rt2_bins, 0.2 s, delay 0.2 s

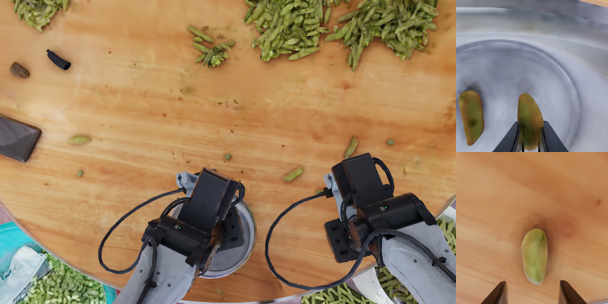R 255 -135 44, 0 0 -100, 30 -95 0, 32. L 270 90 39, 19 -15 -97, 22 -96 19, 13. Camera 192 28 836, 26 6 -96, 2 -100 -6

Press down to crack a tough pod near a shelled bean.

0 130 128 123 128 128 128 243 128 128 128 128 128 128 232
